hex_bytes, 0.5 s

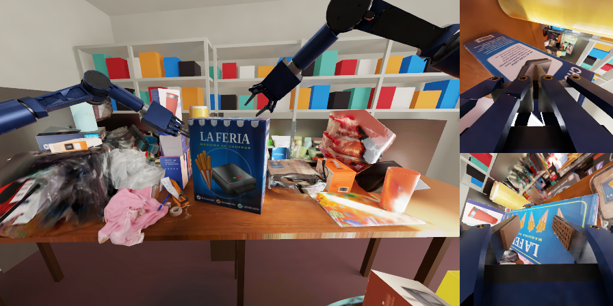R 87 -4 587, -51 58 64, 73 68 -4, 50. L -178 107 640, 68 58 45, 24 -75 61, 0. Base. Camera 401, 0 28 96, 100 1 0

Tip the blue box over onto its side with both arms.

7D98F36FE81C8B3A258218017F680B805809802FFF800800800
